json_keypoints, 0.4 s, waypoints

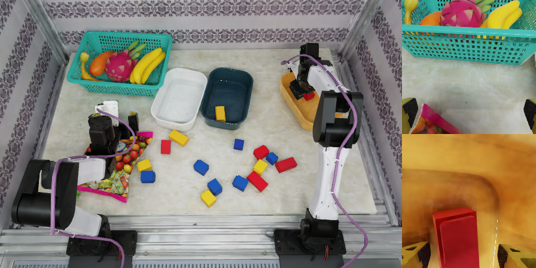R 545 -386 35, 38 -29 -88, 32 -85 42, 55. L 386 290 108, 93 5 -37, 4 -100 -4, 93. Camera -167 2 953, 49 1 -87, 0 -100 -1
{"right": {"points": [499.8, -351.1, 140.1, 533.1, -353.6, 18.8, 557.6, -417.6, 50.3]}, "left": {"points": [274.7, 284.0, 152.0, 388.4, 233.3, 106.1, 384.2, 346.1, 110.3]}}

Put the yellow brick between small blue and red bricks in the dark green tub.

{"right": {"points": [495.3, -346.3, 173.0, 529.9, -348.8, 51.9, 554.2, -413.6, 84.4]}, "left": {"points": [274.8, 284.0, 152.2, 388.5, 233.3, 106.4, 384.3, 346.2, 110.5]}}
